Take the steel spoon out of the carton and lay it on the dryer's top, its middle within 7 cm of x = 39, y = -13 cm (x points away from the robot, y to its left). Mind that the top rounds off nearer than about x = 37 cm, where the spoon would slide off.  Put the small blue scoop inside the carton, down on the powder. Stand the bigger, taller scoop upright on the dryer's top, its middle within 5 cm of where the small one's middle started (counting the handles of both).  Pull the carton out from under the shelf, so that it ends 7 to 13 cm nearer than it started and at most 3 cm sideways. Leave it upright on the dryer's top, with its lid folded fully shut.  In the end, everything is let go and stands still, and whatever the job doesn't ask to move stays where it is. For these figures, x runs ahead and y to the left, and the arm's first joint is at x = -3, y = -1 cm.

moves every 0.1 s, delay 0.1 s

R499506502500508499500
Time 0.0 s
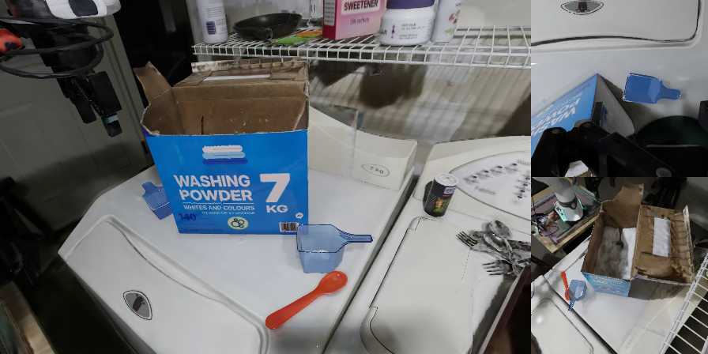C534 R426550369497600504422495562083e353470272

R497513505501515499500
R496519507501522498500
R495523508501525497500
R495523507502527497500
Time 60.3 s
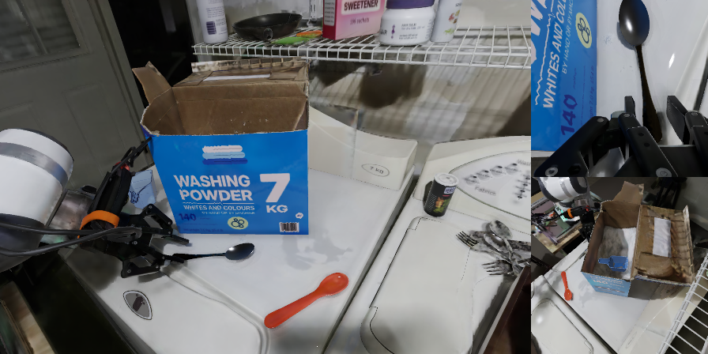C534 R453607349570568521489539409034e374465294

R502494501
R501494501
R501495501
R500496500
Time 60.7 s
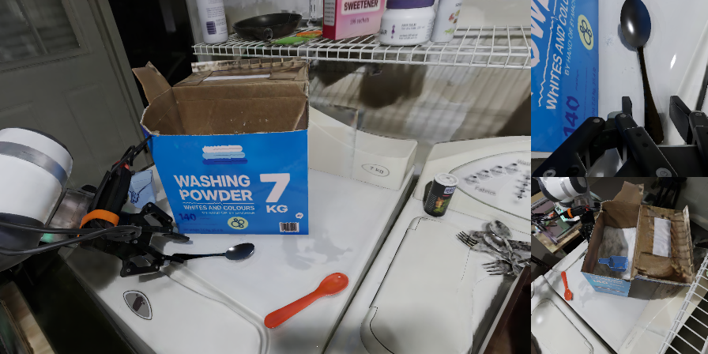C534 R453606349570568521489540409037e374465293

R500498500
hold
hold
hold
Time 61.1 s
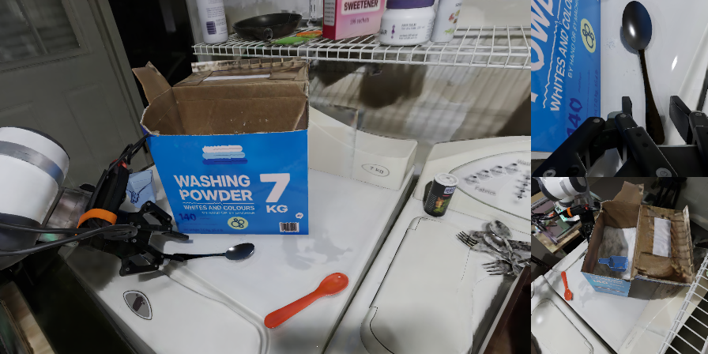C534 R453605349571567521489540409037e373465292

hold
hold
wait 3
R500478496500500501510
R500454490500501501510
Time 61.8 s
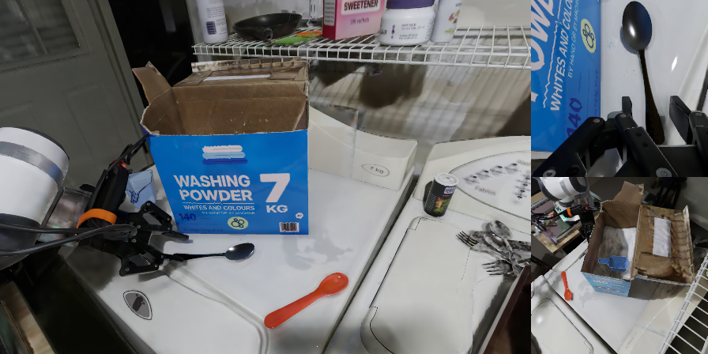C534 R453605349571567521490540409038e370465291

R512437480499506507508
R524425471499510511500
R529418471499512514500
R525437479500508510500e431522474
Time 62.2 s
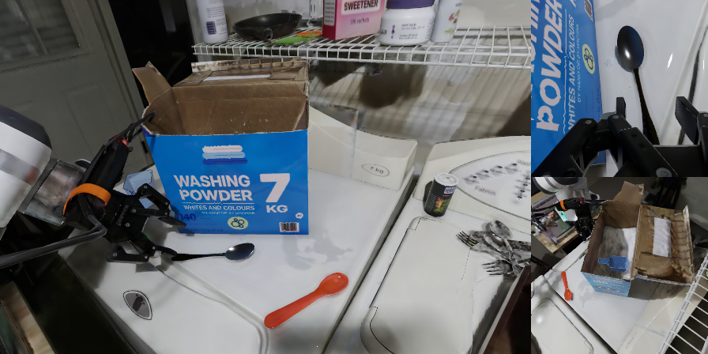C534 R456593345567573515480537409047e359467285

R522435481499508514500e452529435
R512435485499502521500e472535406
R505430487498497527500e490539391
R491426496499490534500e507540388
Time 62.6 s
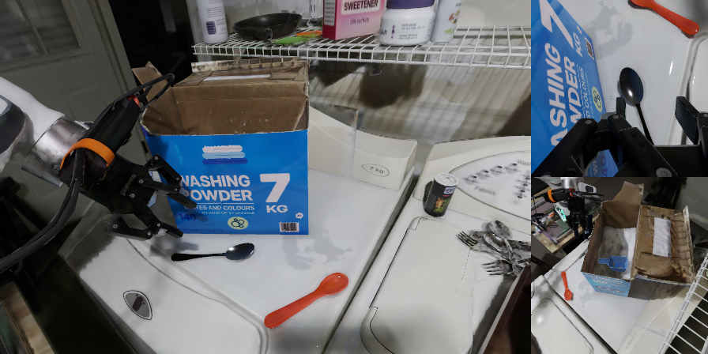C534 R465576340564576505468532411047e348472275

R478423508501484539500e523536400
R471425521502479541500e539525424
R471428530503477539500e551510455
R482438533502479534500
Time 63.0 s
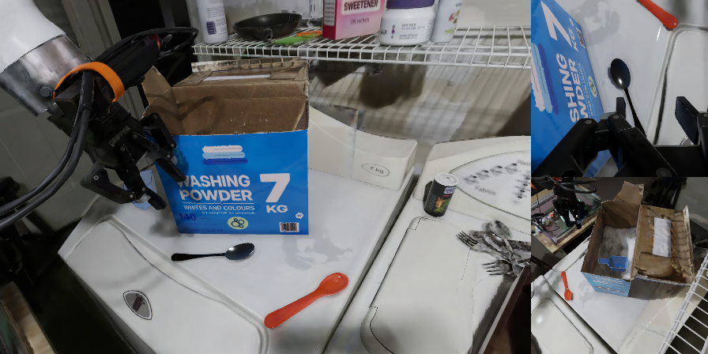C534 R460560340538592507467521408047e350478256

R496451532499484528500
R507466534496487526500
R514476537494488525500
R519484540493489524500
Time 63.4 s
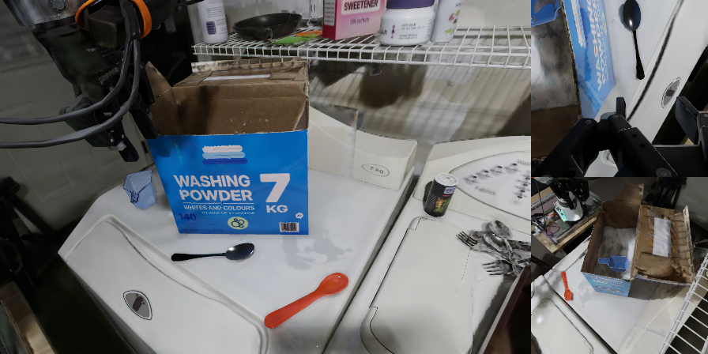C534 R452546348502599512480513403047e366476255

R523488539493490521500
R524491533494492516500
R524493528495494511500
R523495523497496508500
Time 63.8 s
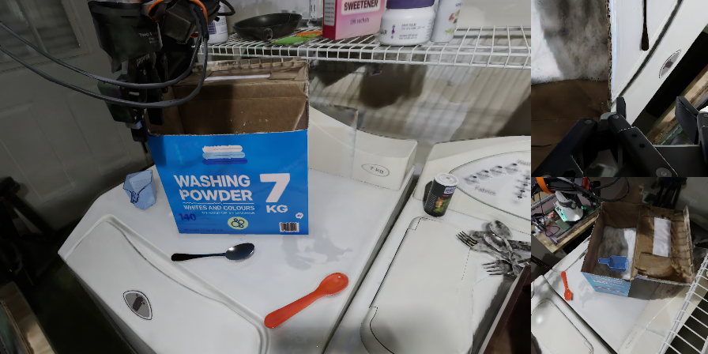C534 R453545357481598506488504401047e378469270

R521496520498497506500
R519496517499498504500
R518496515499499503500
R517496515500499503500
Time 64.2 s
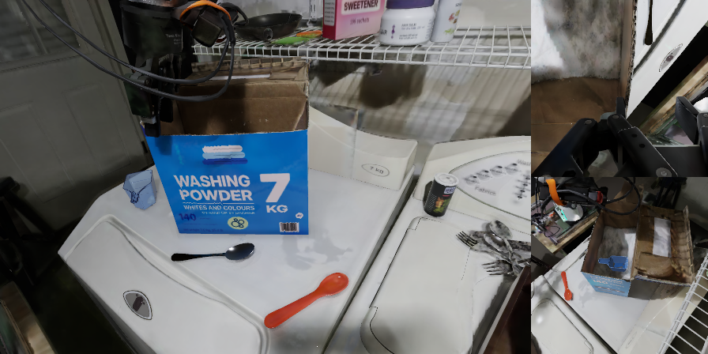C534 R455546361475597503491500400047e383467281

R517496515500499503500
R516497514
R516496512
R514496509
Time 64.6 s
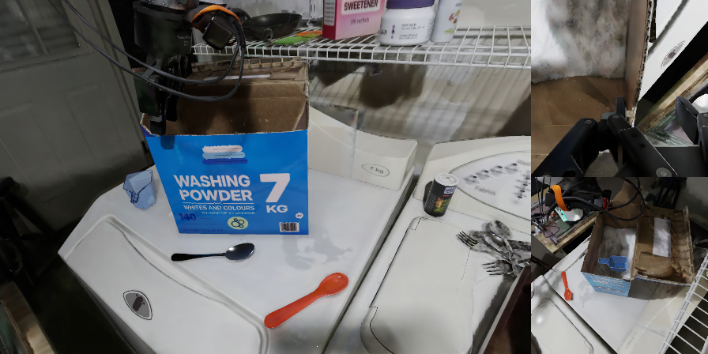C534 R456546363472596502492500400047e384466285

R513495508
R512494507
R512494506
R512494506
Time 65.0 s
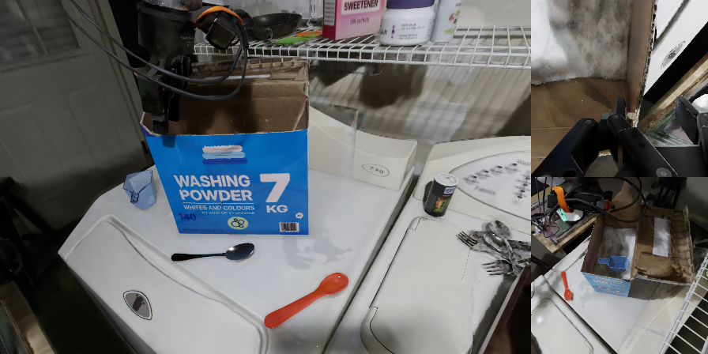C534 R457546364472596502492499400047e385466287

R510496505
R507498504
R504500503
hold
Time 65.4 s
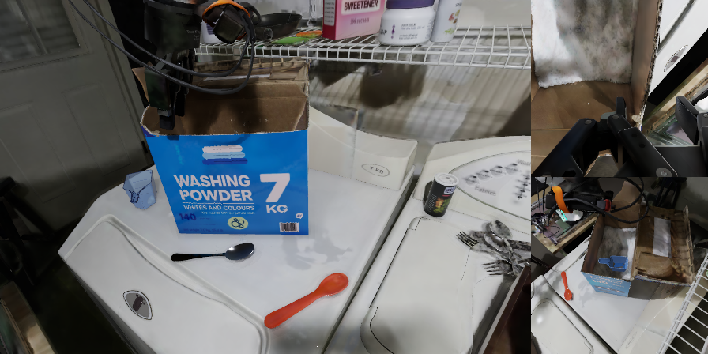C534 R460545365472596503492500400047e385466289

hold
hold
R498499498
R498499498
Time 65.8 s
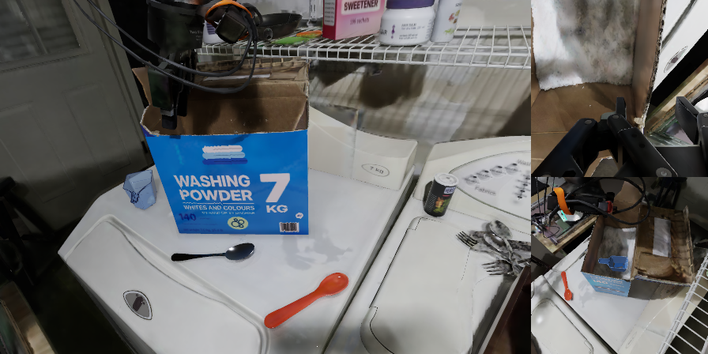C534 R460545365472596502492500400047e385466290

R498499499
R498499499
R498499499
R498499499
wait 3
R499502500
R499502500
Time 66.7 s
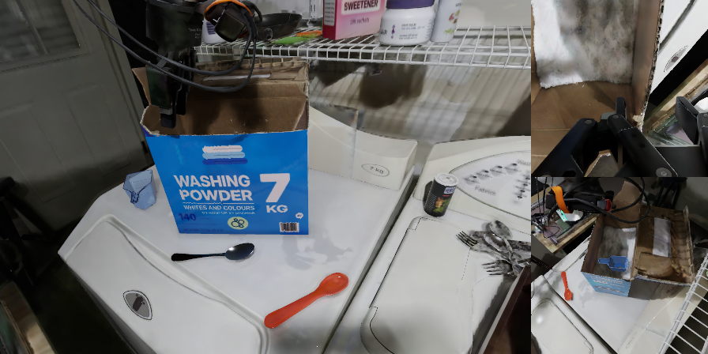C534 R460545365472596503492500400047e385466289

R499502500
R499502500
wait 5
R497514501
R493526501
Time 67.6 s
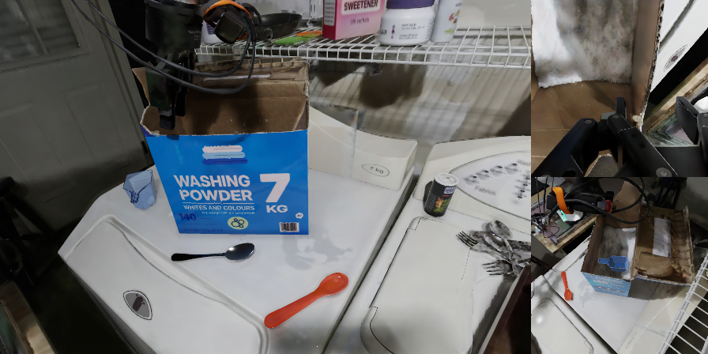C534 R459545365472596502492500400047e385466289

R492534501
R493528500
R495524500
R496520500
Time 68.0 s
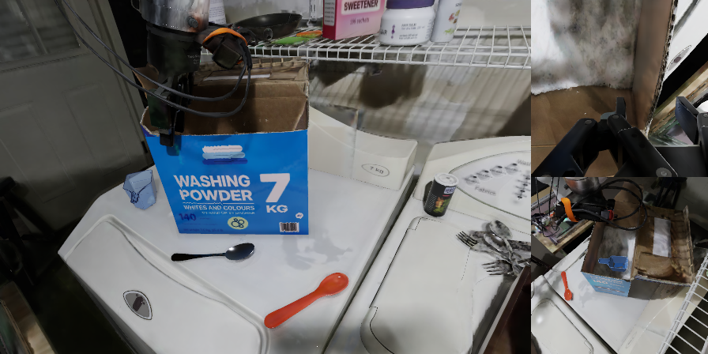C534 R457553365471596502492499400047e385466289

R497518500
R497516500
R498514500
R499512500
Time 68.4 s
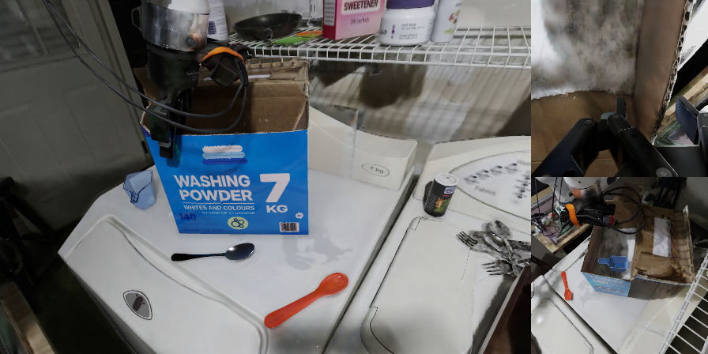C534 R455559365471596502492499400047e385466289

R500510500
R500510500
R500509500
R501507500
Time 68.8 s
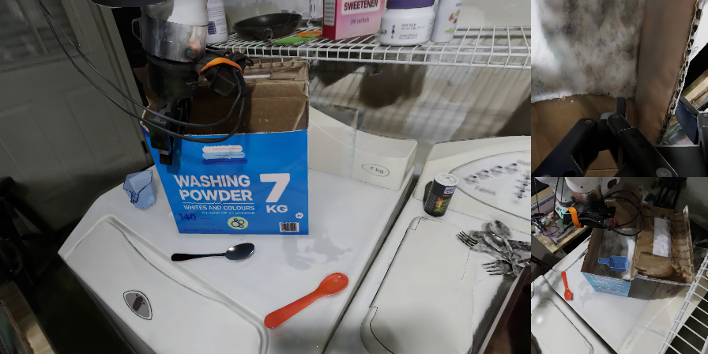C534 R454562365471596502492500400047e385466289

R502504500500500499460
R503502500500500499460
R503501501500500498460
R504501501500500498466
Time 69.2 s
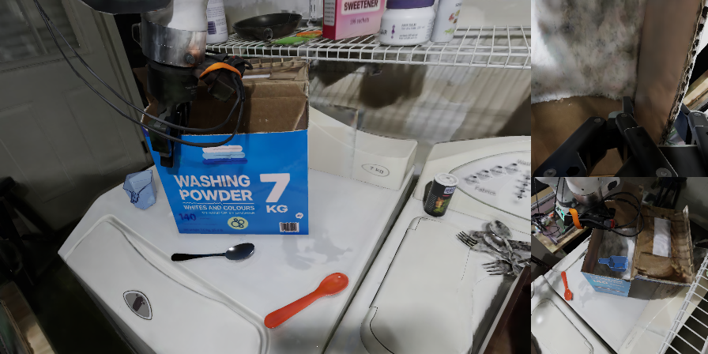C534 R453563365471596502492499400026e385466289

R504501501500500498475
R503501499500500499484
R503501498500500499493
R502501497500501500495
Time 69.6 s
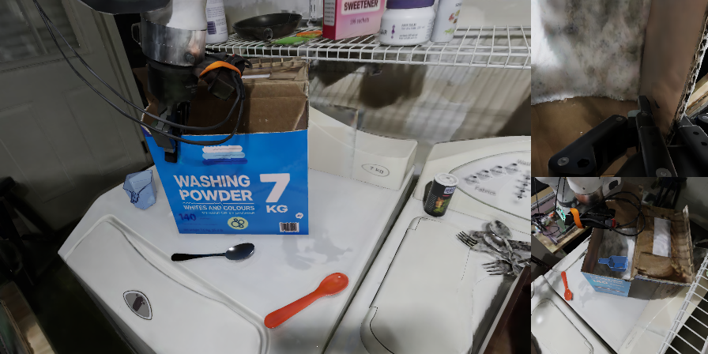C534 R454563366472596502493500400006e385466289

R502501497500501500495
R502501497500501500495
R502501497
R502501497
R502501497
R502501497
R502501497
R502501497
R502501497
R502501497
R502501497
R502501497
R502501497
R502501497
R501497498
R500493500
R499489499
R498485498
R496481496
R494477495499500500495
R491473492
R488469490
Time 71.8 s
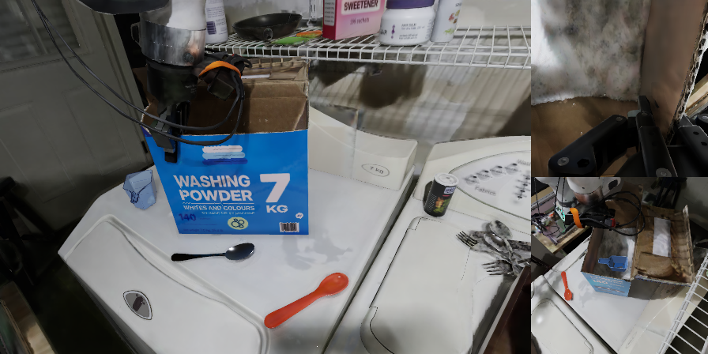C534 R454563366473596502493500400006e385466288

R485465488500499501495
R481461487
R477461487501499502495
R474461488502499502495
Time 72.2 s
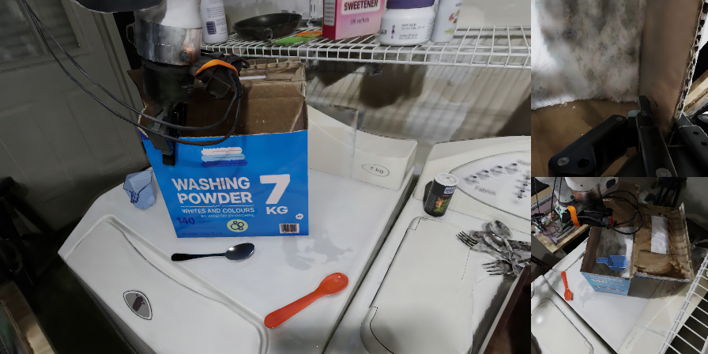C534 R453563362474597499494498400006e384466285

R472461489502498503495
R471462489503498503495
R471462490503498503495
R500500500500500500495
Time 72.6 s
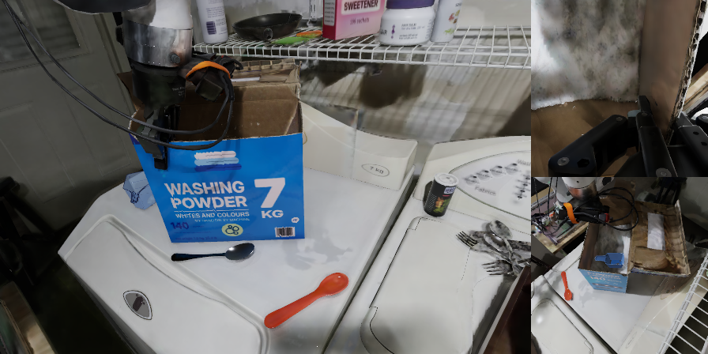C534 R451563360475597499495498400006e383467282

hold
R505500505
R505500505
R505500505e503499508
R505496505
R505492505
R503488505
R502484505
R500480505500499501495
R498476504
R494472504500498501495
R491468504500497502495
R487466504501496502495
R484464504501495502495
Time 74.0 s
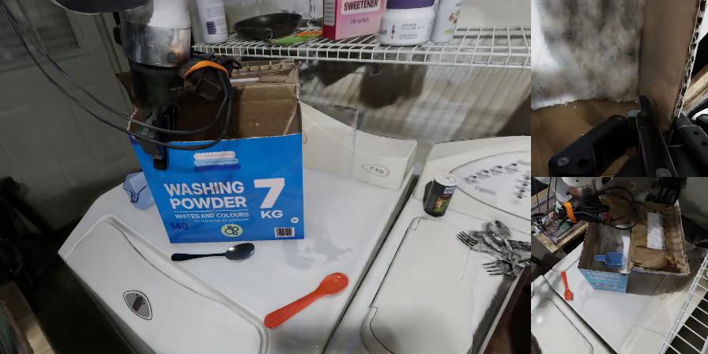C534 R451563359475597499495498400006e383467281

R480464504501494503495
R476464504502493503495
R473464504502493504495
R471464503503493504495
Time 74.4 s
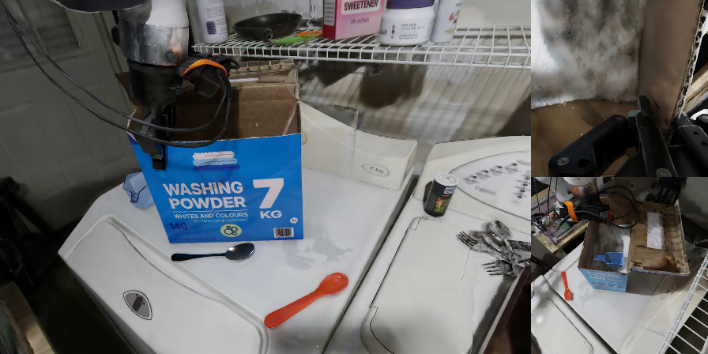C534 R450562359476597498497497400006e382467280

R469465503503493504495
R468466503503493504495
R468466503502494504495
R468467503502495504495
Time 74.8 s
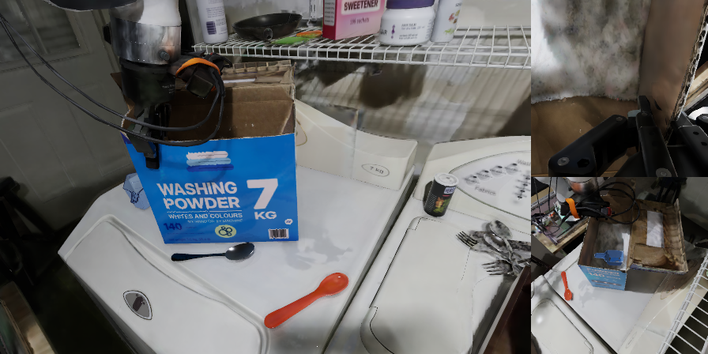C534 R447562359475597498500498400006e382467278

R467467503502495504495
R467468503502496504495
R468468504502496504495
R470469504501497503495
